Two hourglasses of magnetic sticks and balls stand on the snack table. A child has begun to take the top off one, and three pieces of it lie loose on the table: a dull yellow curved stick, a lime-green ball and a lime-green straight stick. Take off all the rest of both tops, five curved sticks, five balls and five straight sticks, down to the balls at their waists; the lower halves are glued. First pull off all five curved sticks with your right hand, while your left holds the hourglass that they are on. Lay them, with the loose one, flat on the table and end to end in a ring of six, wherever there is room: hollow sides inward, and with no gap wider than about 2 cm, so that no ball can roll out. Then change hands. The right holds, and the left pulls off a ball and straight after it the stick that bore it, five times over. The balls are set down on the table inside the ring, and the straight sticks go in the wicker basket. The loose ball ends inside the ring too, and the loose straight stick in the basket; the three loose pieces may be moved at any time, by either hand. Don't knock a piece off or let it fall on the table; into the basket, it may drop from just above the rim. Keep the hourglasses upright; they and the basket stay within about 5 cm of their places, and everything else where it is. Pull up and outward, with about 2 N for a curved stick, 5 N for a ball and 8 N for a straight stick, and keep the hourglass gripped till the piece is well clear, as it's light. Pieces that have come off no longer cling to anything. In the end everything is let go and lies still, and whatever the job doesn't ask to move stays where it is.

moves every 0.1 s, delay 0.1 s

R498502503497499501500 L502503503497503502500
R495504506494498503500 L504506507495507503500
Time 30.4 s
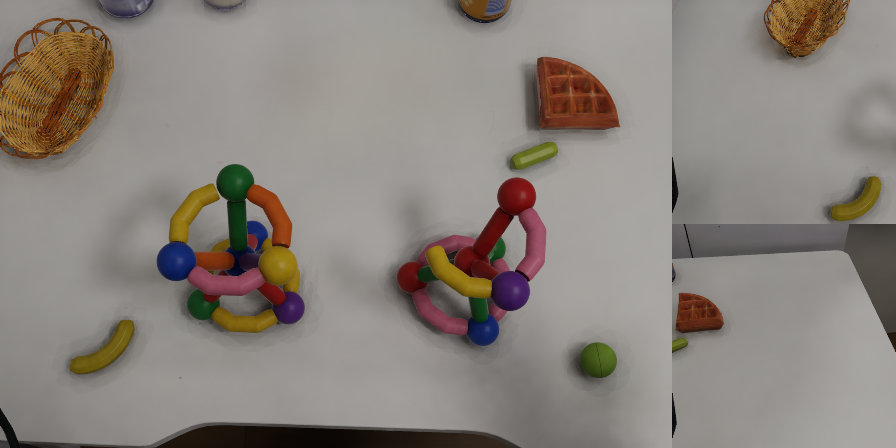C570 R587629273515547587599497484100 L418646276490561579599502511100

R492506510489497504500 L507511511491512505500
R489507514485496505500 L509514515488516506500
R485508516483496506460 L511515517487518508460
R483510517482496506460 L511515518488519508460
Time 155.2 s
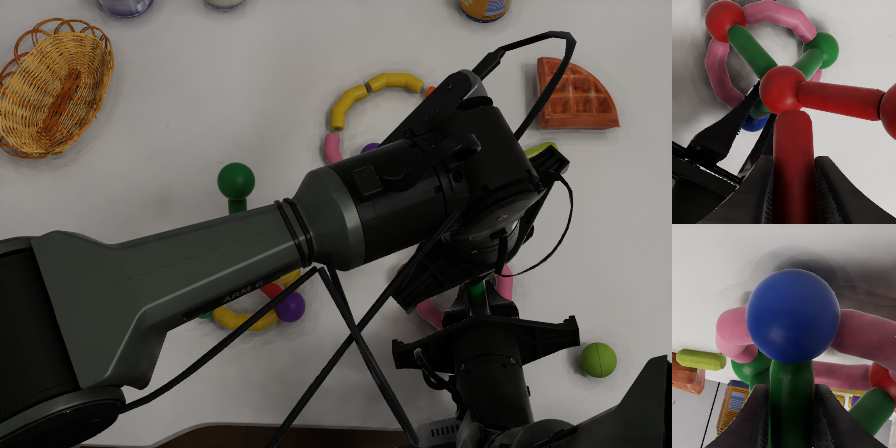C570 R530693300505563577403521490017 L525663302518598511574479564017

L463499527500499504490
L462500526500499504490
L462501526500499505490
L462502525499499505490
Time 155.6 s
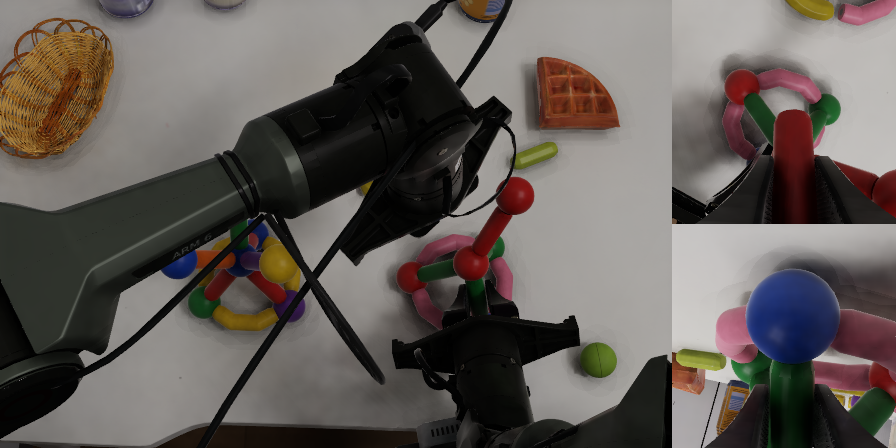C570 R530693300505563577403521490017 L515661312514598512573481566017

L462503525499499504490
L461505524499499504490
L461505524499499504490
L461506523499499504490
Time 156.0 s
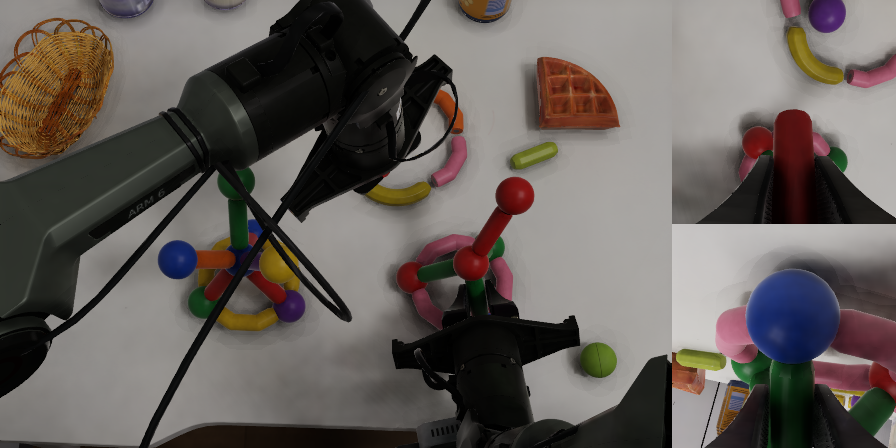C570 R530693300505563577403521490017 L503661320511599512572484568017

L461506522500499504490
L461508521500499504490
L461508521500499503490
L461509521499499503490
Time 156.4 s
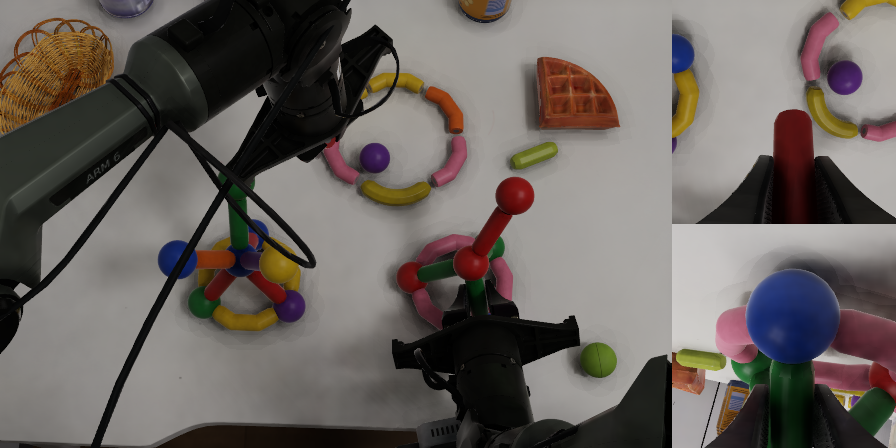C570 R530693300505563577403521490017 L491662327507599511571487569017

L461509522500499503490
L461509522501499503490
L461510521501499503490
L461510520501499503490
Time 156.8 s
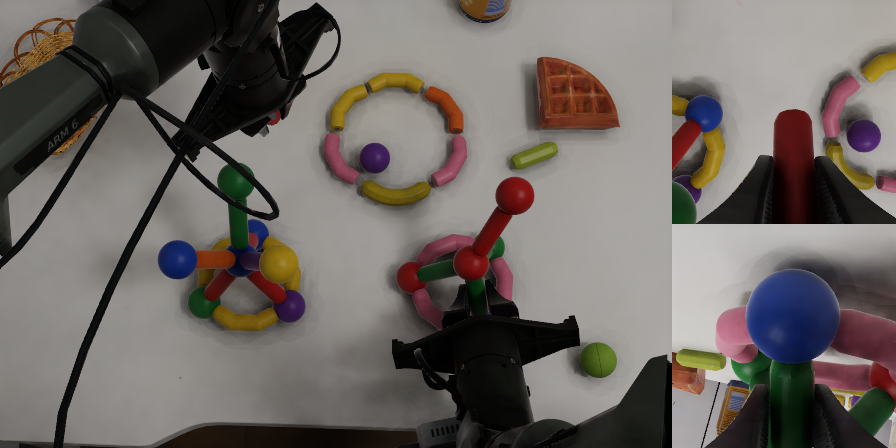C570 R530693300505563577403521490017 L479664334504599511569490571017

L460511520501500503490
L459512519501500503490
L458512519501500503490
L458512518501499504490
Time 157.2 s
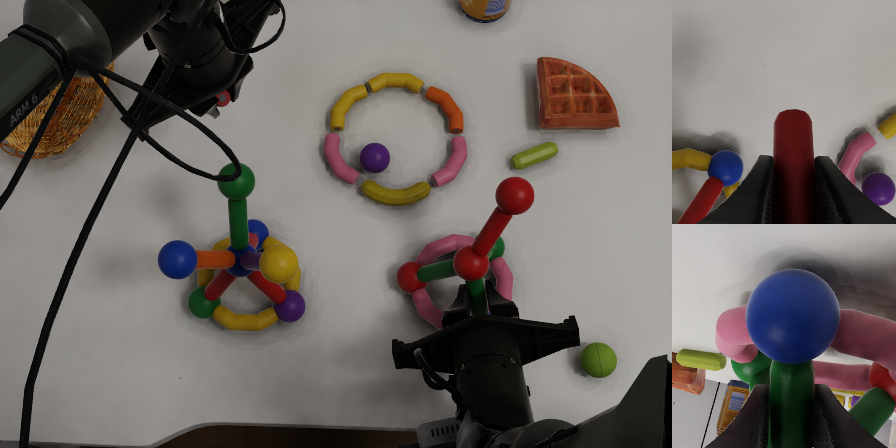C570 R530693300505563577403521490017 L467667340501599510568491573017

L458513517501499504490
L457514515500499504490
L457516513500500504490
L456518512500500504490
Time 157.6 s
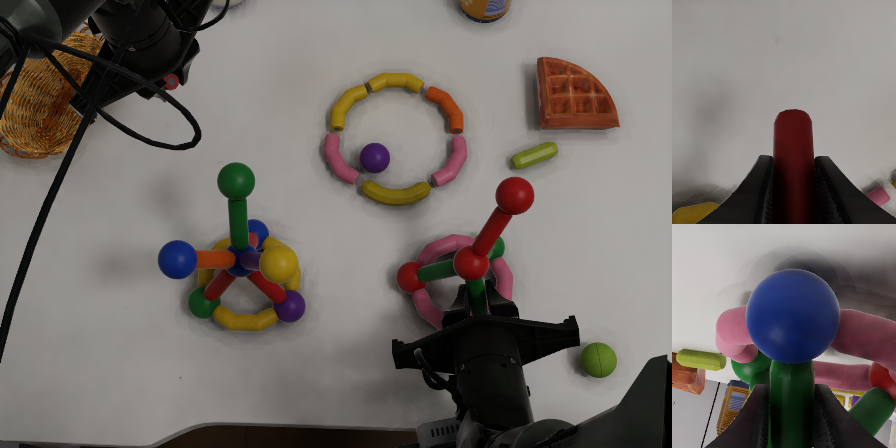C570 R530693300505563577403521490017 L454668345499599512566492574017

L456520511499500504490
L456520510499499505490
L456521508499499505490
L456522506499499504490
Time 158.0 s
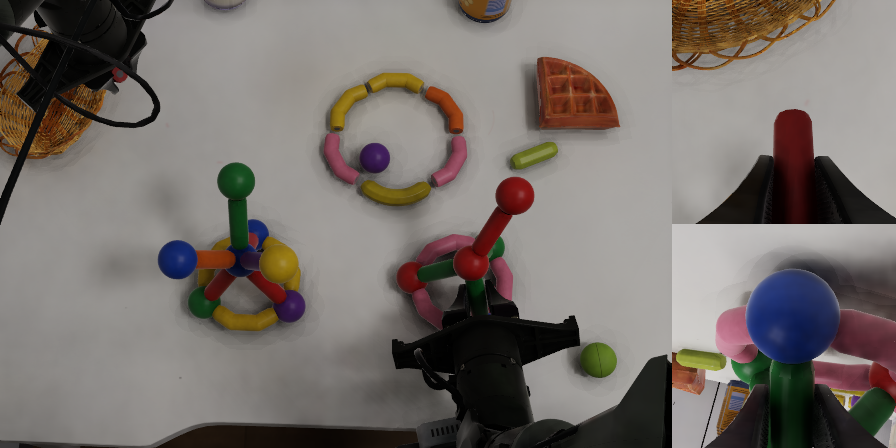C570 R530693300505563577403521490017 L441672349495599512565494576017

L456523506498499504490
L456524505498500504490
L458525503498500504490
L470521501498500503490
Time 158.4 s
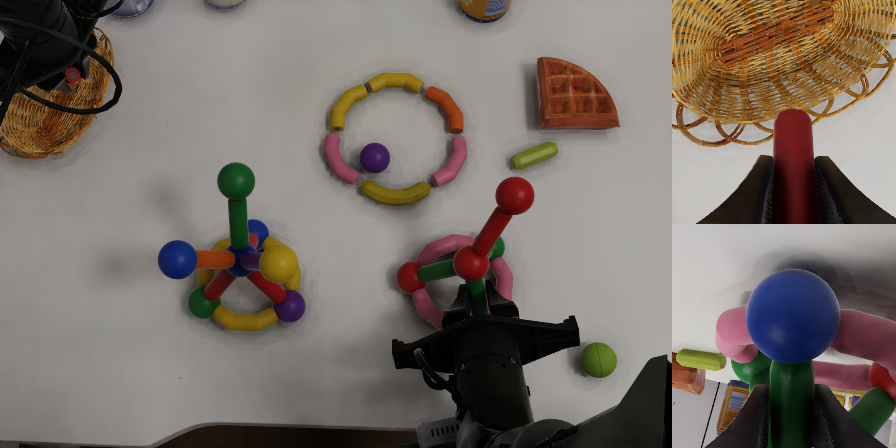C570 R530693300505563577403521490017 L428676351492599511563496577017

L475522501499500503490
L478524500499500503490
L479525500
L484521500
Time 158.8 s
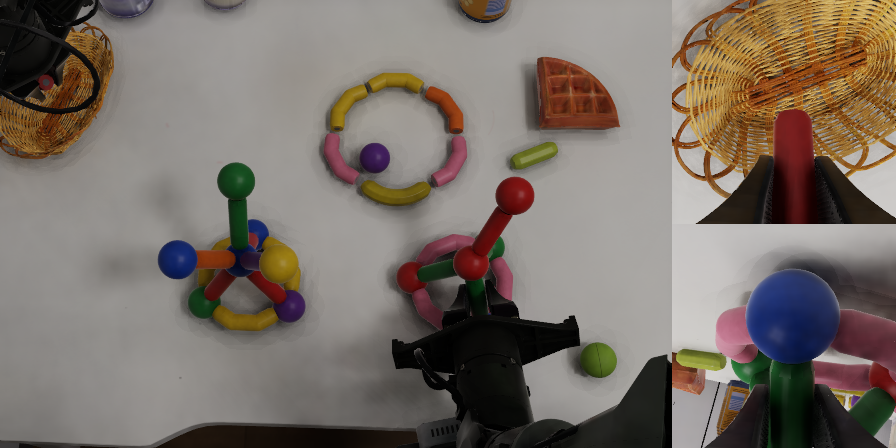C570 R530693300505563577403521490017 L420681351490599511562498578017

L488520500
L493520500
L495520499
L495520499
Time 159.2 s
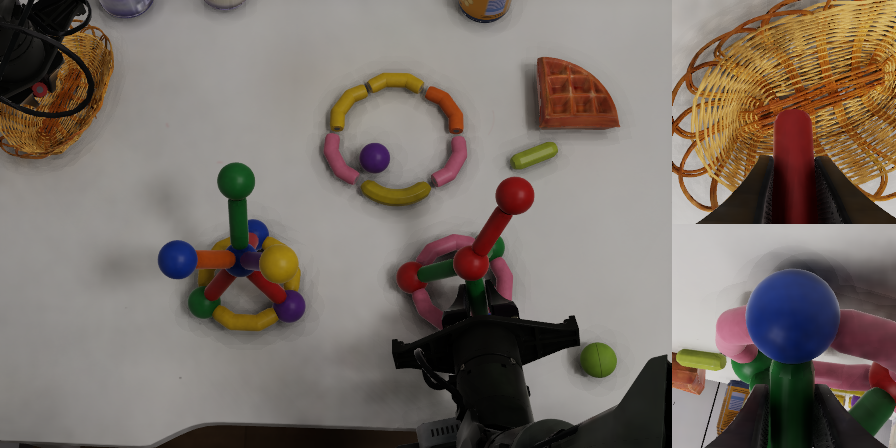C570 R530693300505563577403521490017 L418685352489599511562498578017

L495519499
L495518499
L495518498
L495516498
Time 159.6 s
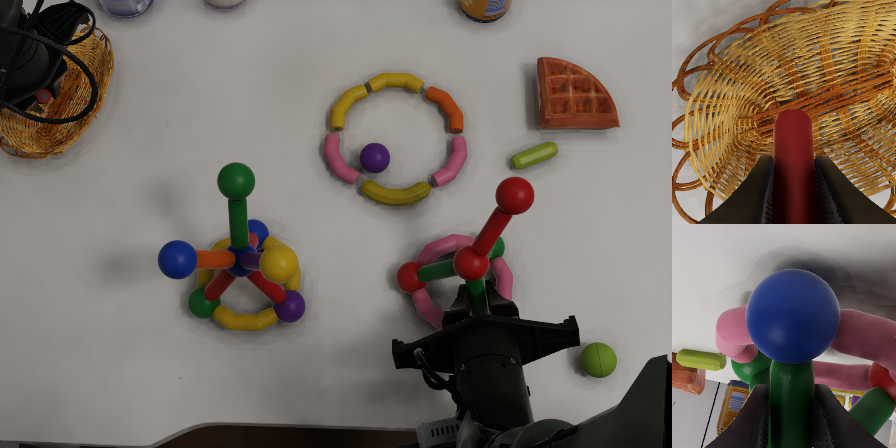C570 R530693300505563577403521490017 L418688352489599511563498578017

L495513498
L496511499
L496509499
L496509498
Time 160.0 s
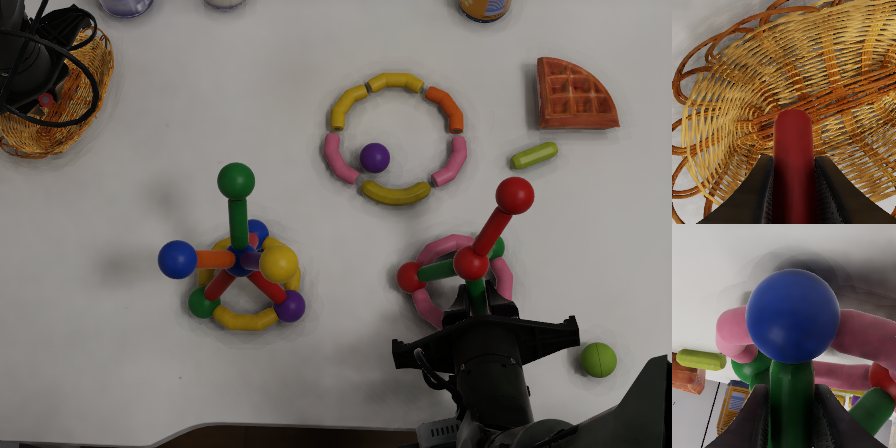C570 R530693300505563577403521490017 L417689352489599511563498578017

L496508498
L497505499
L499502500
hold
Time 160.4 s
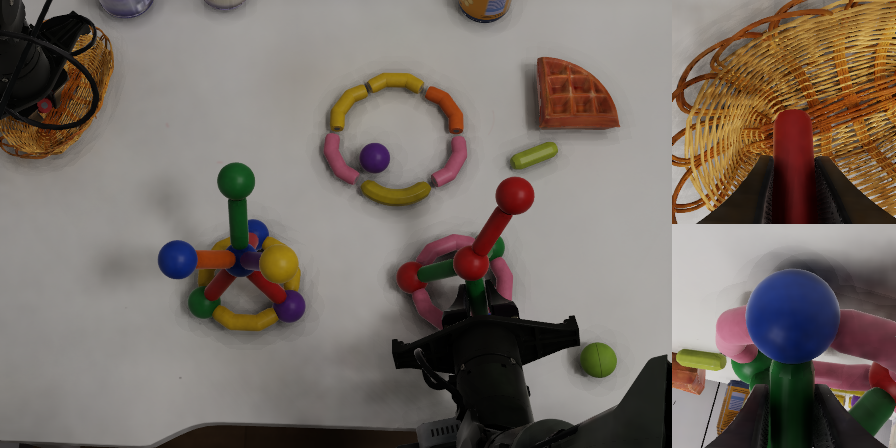C570 R530693300505563577403521490017 L416692351489599510563499578017

hold
hold
L500500500500500500516
L500500500500500500516
L500500500500500500512
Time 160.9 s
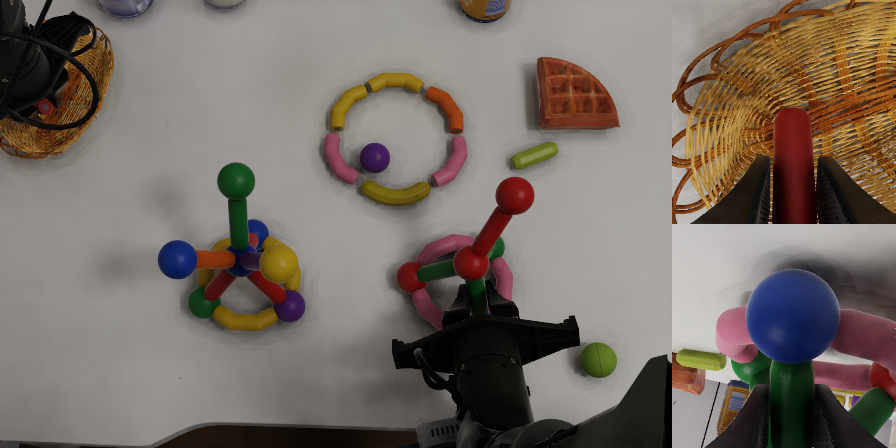C570 R530693300505563577403521490017 L416692351489599510563499578025

hold
hold
hold
L500491500
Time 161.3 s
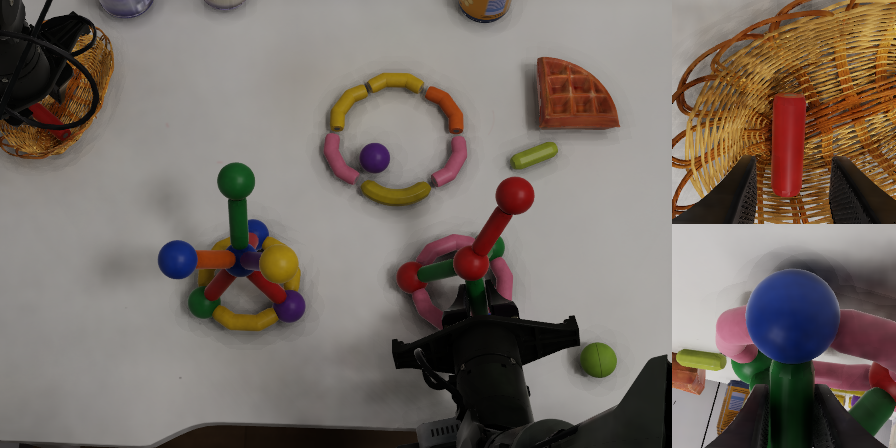C570 R530693300505563577403521490017 L416692351489599510563499578031

L500483500
L506474499500502500500
L512466498500505500500
L523465497501510500500
L533468496501514500500
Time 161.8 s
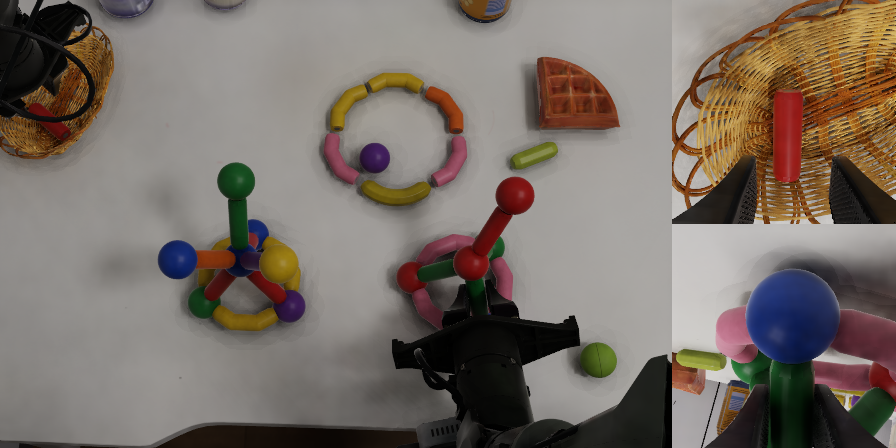C570 R530693300505563577403521490017 L417686351488599510565500576031

L541473494501517500533
L544477492500518499533
L544479491501519499519
L544481489500519499500
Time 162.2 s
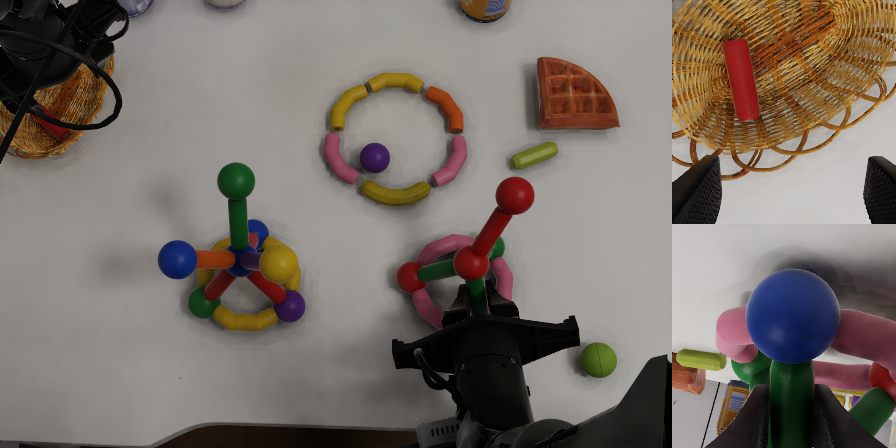C570 R530693300505563577403521490017 L428679350489599514578500562062

L544482488500519499500
L544484486500519499500
L544485485500519499500
L544485484501519499500
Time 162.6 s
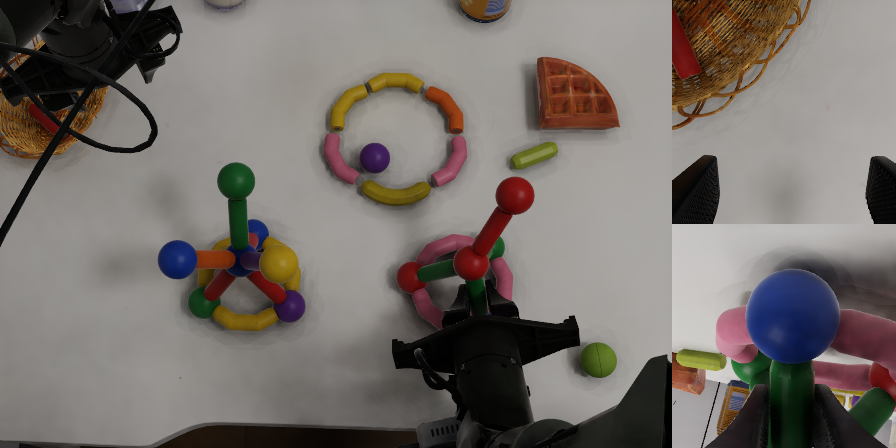C570 R530693300505563577403521490017 L442674347493598516590499544063

L544486483501520499500
L544486483501520498500
L544486484501520498500
L543486484501520498500
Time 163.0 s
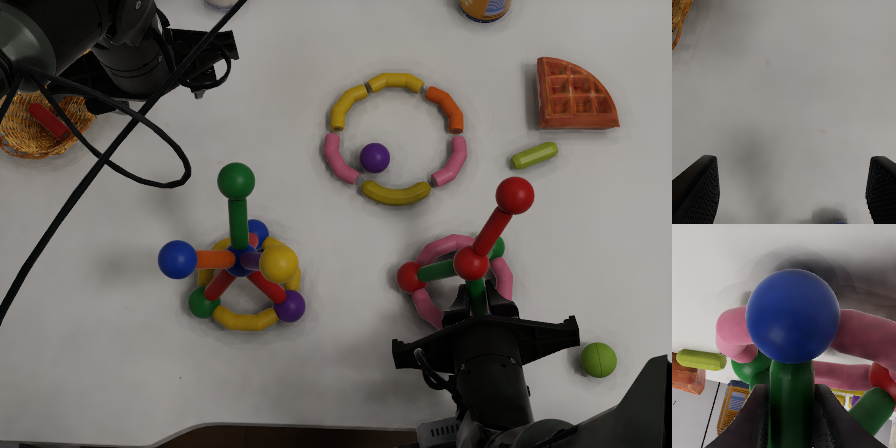C570 R530693300505563577403521490017 L455671343497598519597498523063

L543485484501520499500
L544483484502520498500
L545482485502519498500
L545482485503519497500
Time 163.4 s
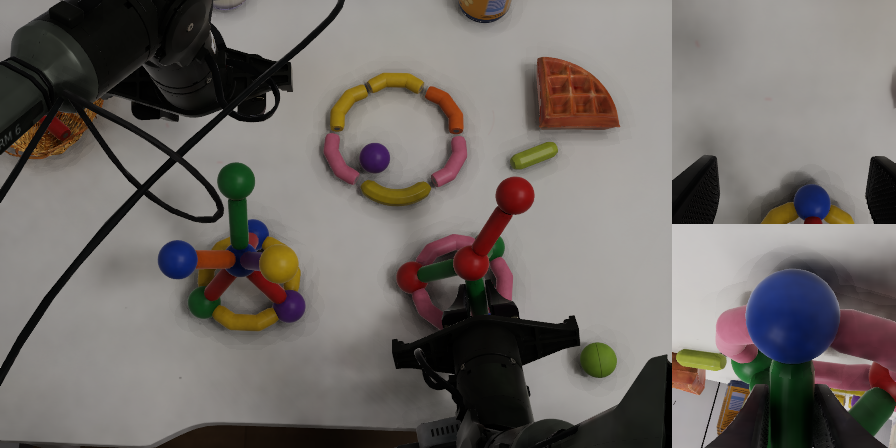C570 R530693300505563577403521490017 L468669338502598520600498501063

L544481485503519497500
L544482485503520498500
L544482485503520498500
L544483484503520498500
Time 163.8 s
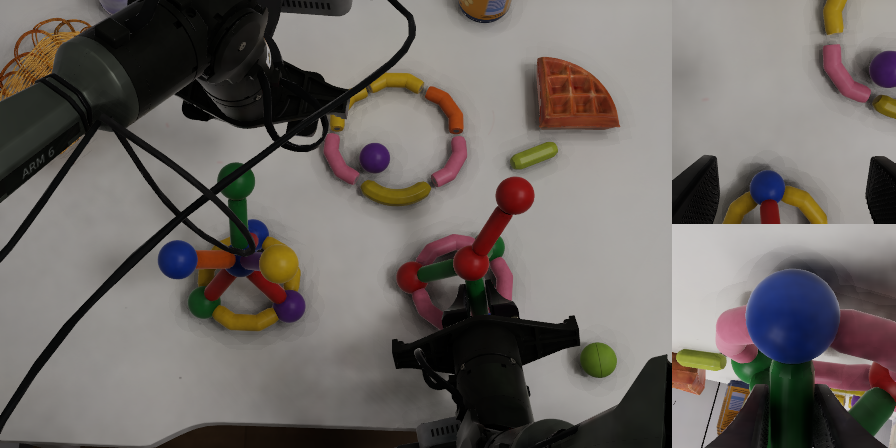C570 R530693300505563577403521490017 L482664334508597522598497479063

L543486483502519498500
L543488483502519498500
L543490482502519498500
L543490482502520498500
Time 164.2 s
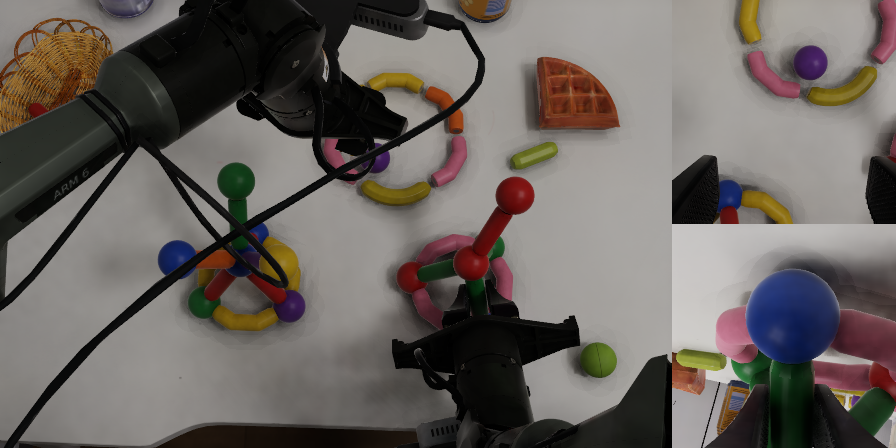C570 R530693300505563577403521490017 L495660330515596524591496458063

L543490481503520498500
L543490480503520498500
L543490479503519498500
L543490479503519498500
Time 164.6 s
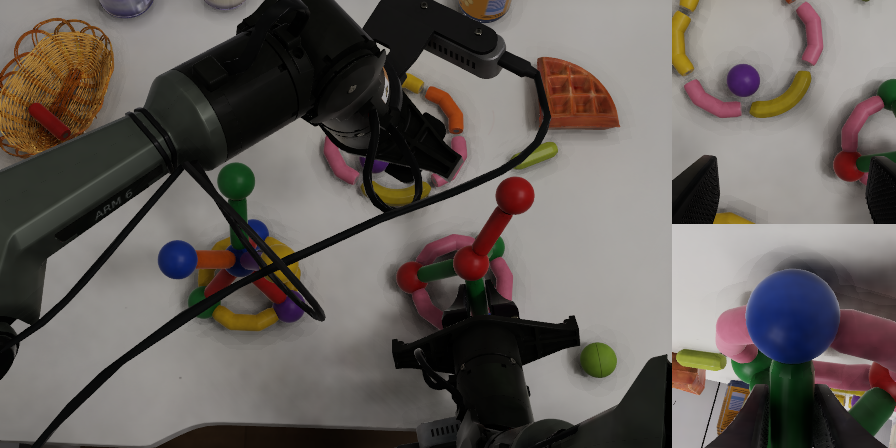C570 R530693300505563577403521490017 L508657325522594524579497439063

L542492478503519498500
L542493478504519499500
L542497477504519499500
L541500478504518498500
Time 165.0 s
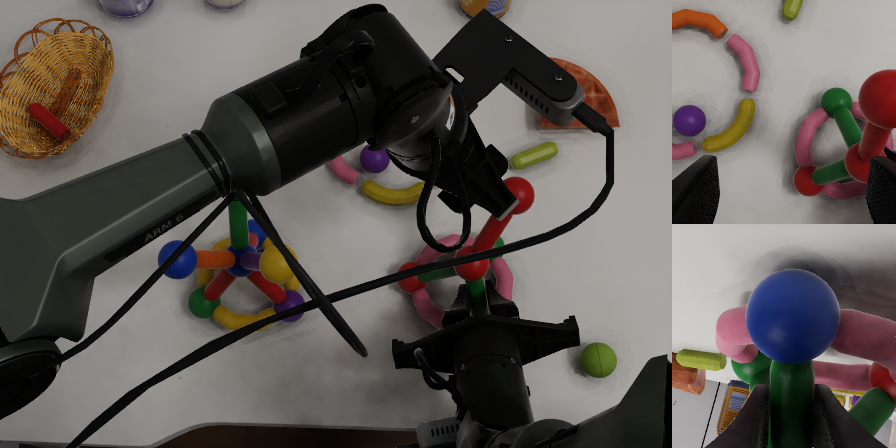C570 R530693300505563577403521490017 L521655319529593524565499424063

L528501484502513498500
L523506491501508498500
L521510496501505498500
L518508497501503497500
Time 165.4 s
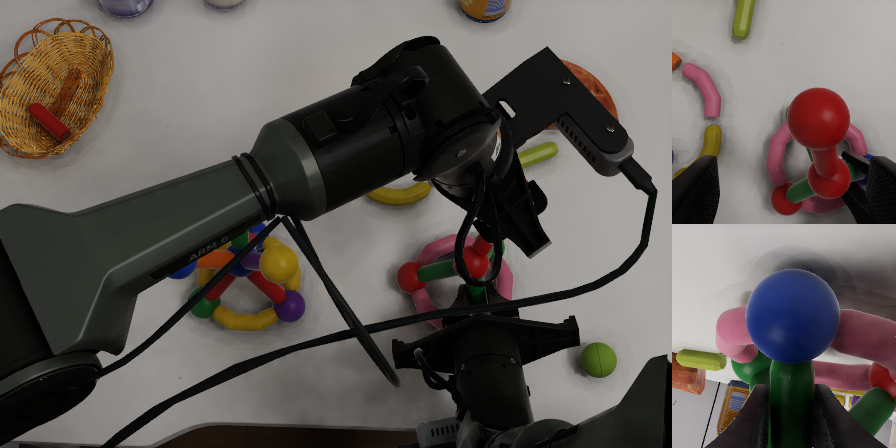C570 R530693300505563577403521490017 L529658315531592522554502416063

L515509498500503498500
L513509500
L511509500
L510507500
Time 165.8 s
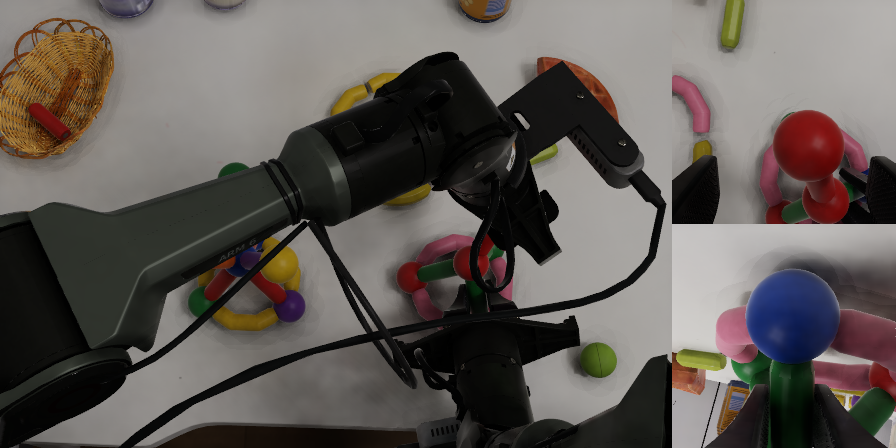C570 R530693300505563577403521490017 L532663315532592522552502415063

L509504499
L509503499
L509503499
L509504500
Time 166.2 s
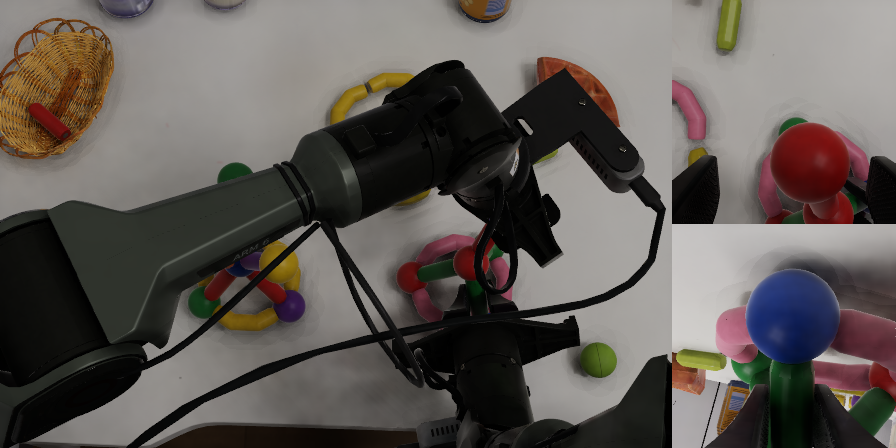C570 R530693300505563577403521490017 L534666316532592521552502415063

L509503499
L508500499
L507497498500500497500
L506495498500500497500
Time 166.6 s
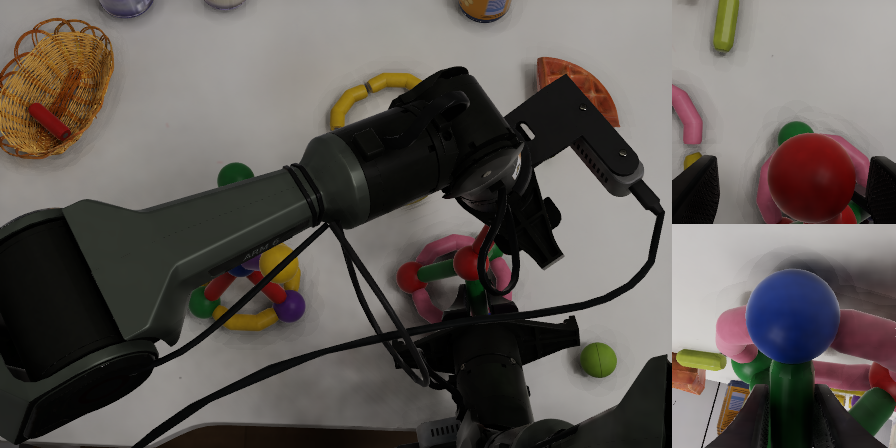C570 R530693300505563577403521490017 L534668316532592521552502414063

L506495498
L505496497
L505496497
L504496497
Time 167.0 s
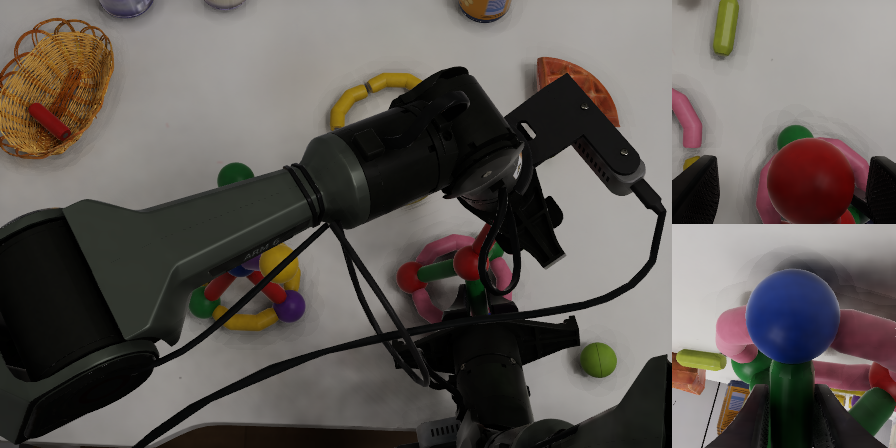C570 R530693300505563577403521490017 L535668316532592522552502414063

L503497498
L502497498
L501497499
L501498500
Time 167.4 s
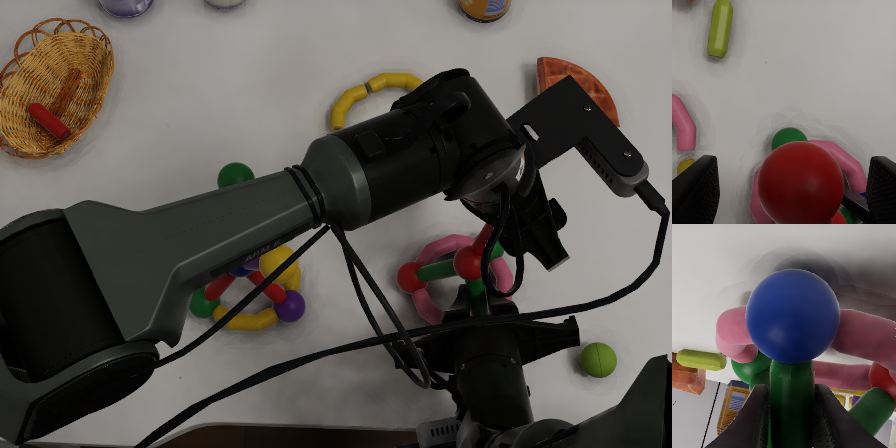C570 R530693300505563577403521490017 L536668315533592521552501414063

L500498500
L500498500
L500498501
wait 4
L500499500500500500460
L500499500500500500460
L500500500500500500472
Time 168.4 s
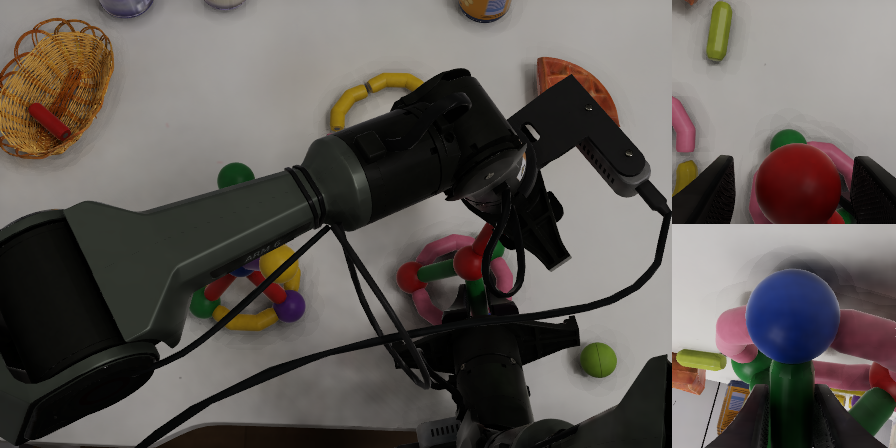C570 R530693300505563577403521490017 L536667315534592521552501414041

L499500500500500500489
L499500500500500500489
L499500500500500500489
L500498501
L501497502
L501496502
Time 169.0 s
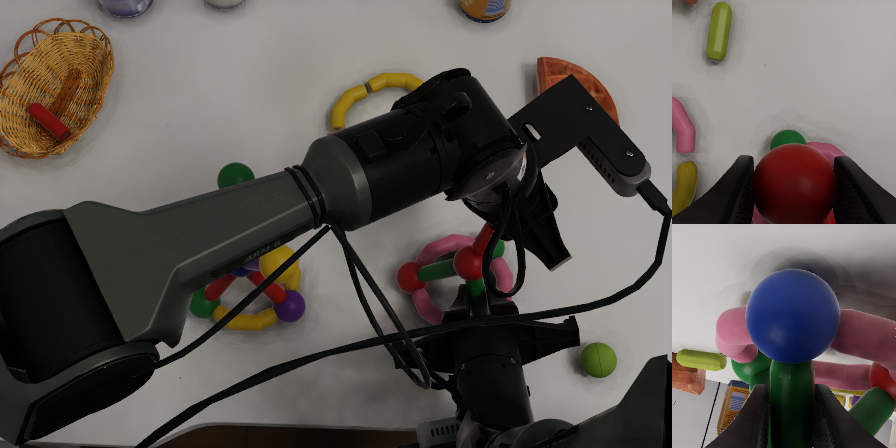C570 R530693300505563577403521490017 L536667315534592521552501414033

L502494503
L504490506
L505486509
L507476512
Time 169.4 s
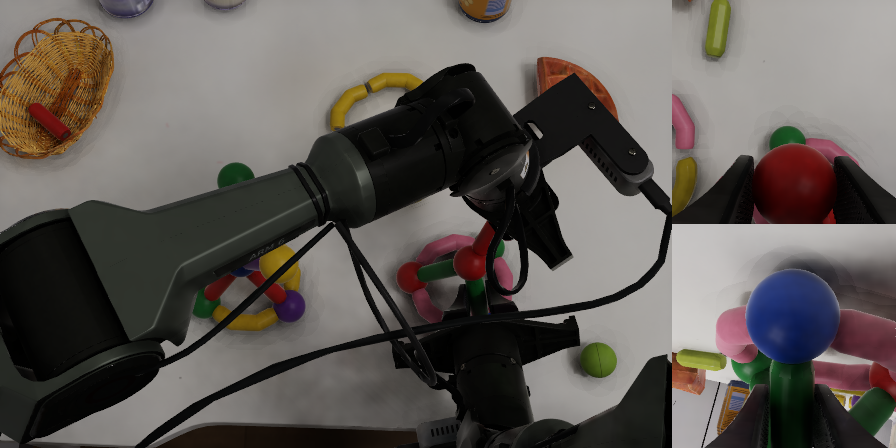C570 R530693300505563577403521490017 L536667315532593520551500414033

L510466515502499498490
L505478510
L498499505499499503490
L495512502498500504490
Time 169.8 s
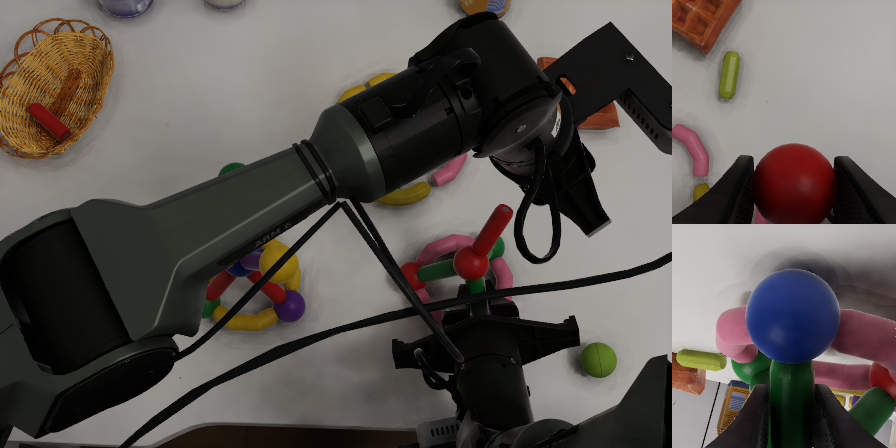C570 R530693300505563577403521490017 L541654318538590523551500414033

L496515502498500504490
L496513502498500504490
L496512502498499503490
L497509502
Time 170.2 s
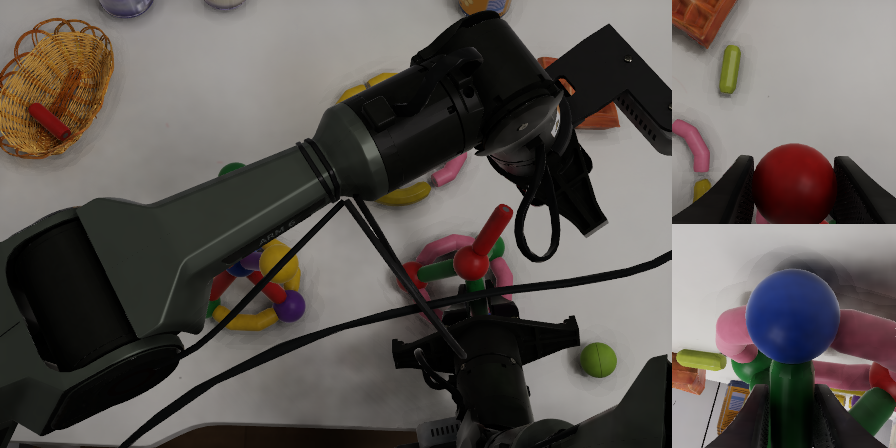C570 R530693300505563577403521490017 L540656319536591522551501414033

L498505501
L499502500
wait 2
L496505506500497501490
L493509513499494501490
L488515522499489501490
